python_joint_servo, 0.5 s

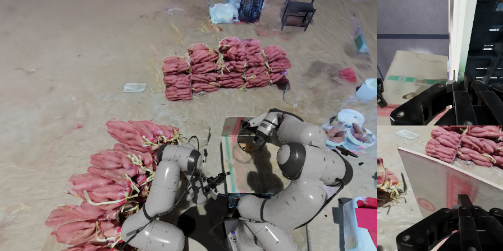R joints -61 18 44 -127 105 149 33, 646 -341 560, 81 37 -45, 44 -90 5, 0. L joints -19 63 -10 -125 -135 88 102, 377 -224 313, 36 -93 5, 3 -5 -100, 9. Camera -93 77 1508, 61 -3 -79, -7 -100 -1
right.servo_j([-1.057, 0.323, 0.769, -2.216, 1.838, 2.604, 0.574])
right.gripper.move(0.000)
left.servo_j([-0.330, 1.106, -0.182, -2.185, -2.364, 1.531, 1.772])
left.gripper.move(0.009)

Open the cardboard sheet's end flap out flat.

right.servo_j([-0.740, 0.820, 0.588, -1.622, 1.503, 2.833, 0.884])
left.servo_j([-0.327, 1.098, -0.180, -2.217, -2.354, 1.530, 1.769])
left.gripper.move(0.000)
